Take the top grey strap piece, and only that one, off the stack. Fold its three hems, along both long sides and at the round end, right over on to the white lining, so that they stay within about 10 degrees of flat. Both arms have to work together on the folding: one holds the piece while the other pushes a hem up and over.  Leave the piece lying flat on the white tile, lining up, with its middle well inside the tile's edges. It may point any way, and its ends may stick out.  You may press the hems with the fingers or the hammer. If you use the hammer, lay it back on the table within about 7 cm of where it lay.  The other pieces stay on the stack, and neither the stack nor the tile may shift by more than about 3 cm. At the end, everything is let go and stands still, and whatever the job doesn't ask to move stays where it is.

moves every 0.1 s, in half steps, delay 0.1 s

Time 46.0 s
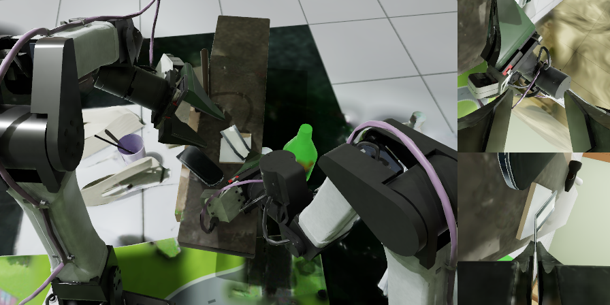C555 R509667365452543576473410534003 L494634357586551494551419528059

R493498497504490501498
R493502495504492501498
R493502495504492501498
R495504495502492502498
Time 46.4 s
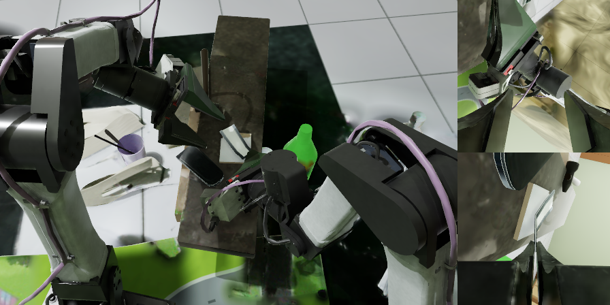C555 R509666366451542576473409533003 L494634357586551494551419529059

R497502494
R499502494
R499504494
R499504496
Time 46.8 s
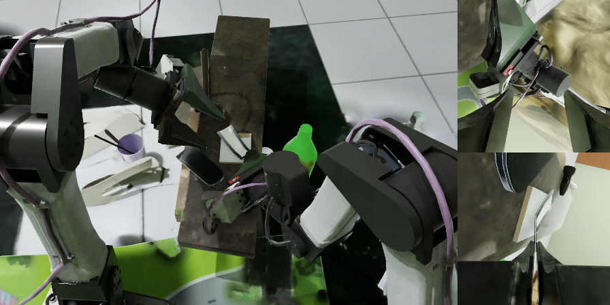C555 R508666365448541575473409531003 L494634357586551494551419529059

hold
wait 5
R502502500500502498514
R502502500500502498509
R502502500500502498506
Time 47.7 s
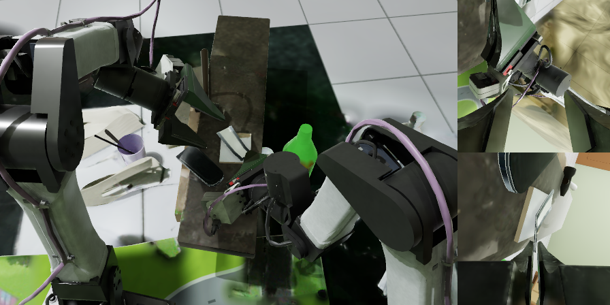C555 R508666365448541575473409531009 L494634357586551494551419529059

R504502501
R504502501
R504502501
hold
R506502497
R507502493
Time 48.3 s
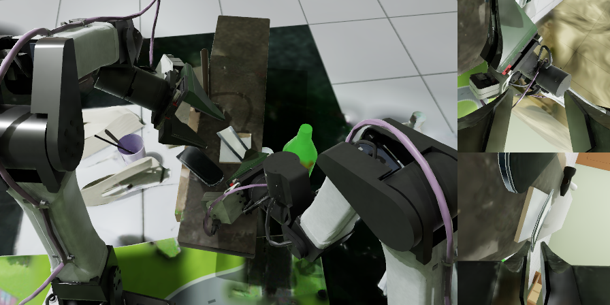C555 R508666365448541575473409531012 L494634357586551494551419528059

R510502488
R514498484
R522476472502500502505
R529452463505500503505
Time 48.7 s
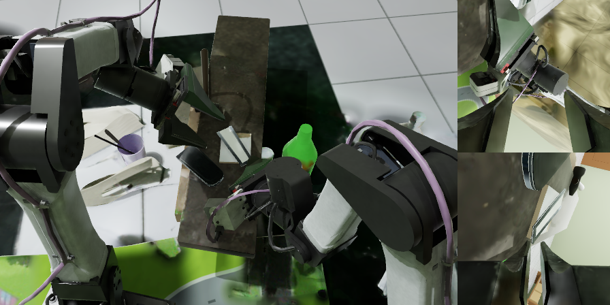C555 R510670362449545573471411534012 L494634357586551494551419528059

R522418472509500507528
R512404484509500507525
R505430495505500503514
R507468495
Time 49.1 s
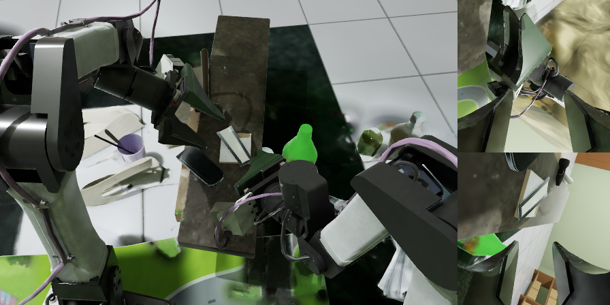C555 R513659358448540575473408529041 L494634357586552494551419528059

R507502493493500497500
R505504495493500497500
R504496497
R504492499
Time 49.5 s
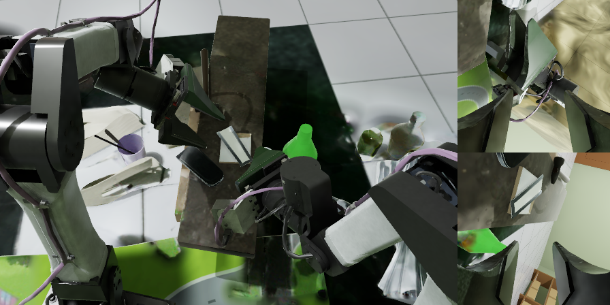C555 R513658357448542575472409531041 L494634357585552494551419528059

R502488502
R500486502
R498490502
R498494502
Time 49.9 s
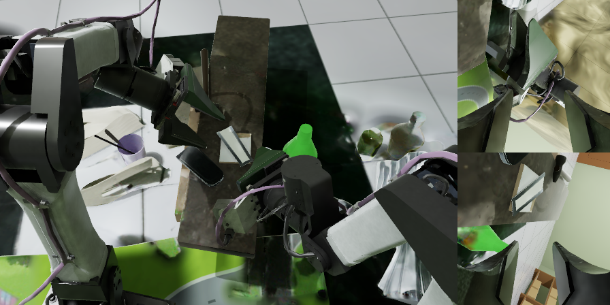C555 R514658357449542575472409532041 L494634357585552494551419528059

R498496500
R498496502
R498496500
R498496500
R498496500
hold
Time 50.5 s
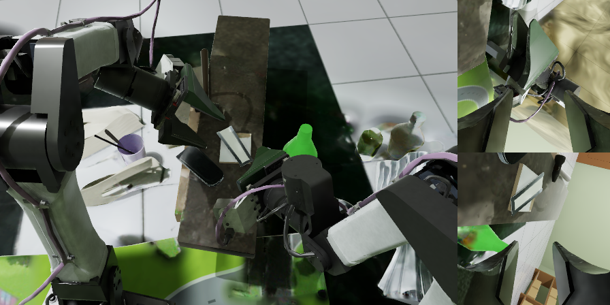C555 R514657357449542575472409532041 L494634357585552494551419528059

hold
hold
hold
hold
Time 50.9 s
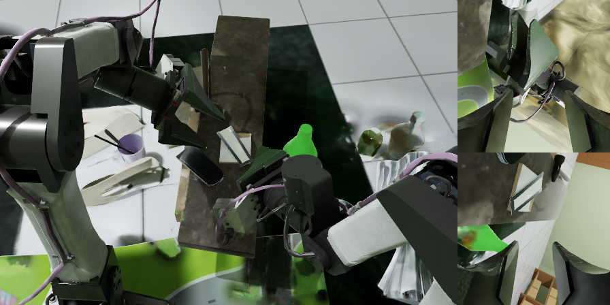C555 R514657357449542575472409532041 L494634357585552494551419528059

hold
hold
hold
hold
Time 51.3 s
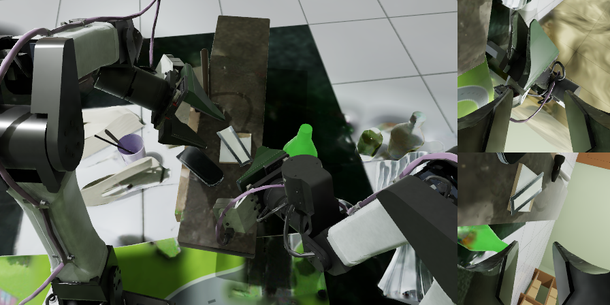C555 R514657357449542575472409532041 L494634357585552494551419528059

hold
hold
hold
hold
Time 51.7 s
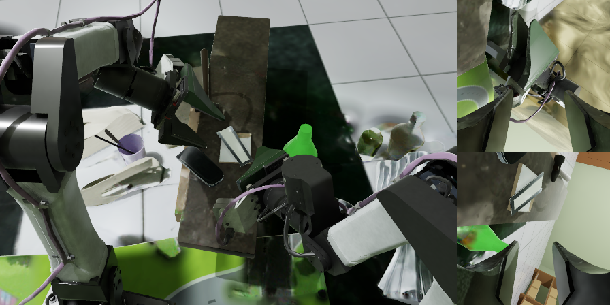C555 R514657357449542575472409532041 L494634357585552494551419528059

done
